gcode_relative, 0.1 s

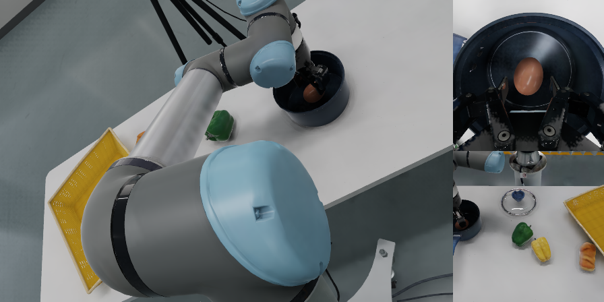R 629 49 55, 1 0 -100, -44 -90 0, 61. Camera 150 -250 760, 34 54 -77, 22 -84 -50

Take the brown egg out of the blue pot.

G91 G1 X0.5 Y-0.3 Z-1.5 A0.0 B0.0 C0.0 S61.2
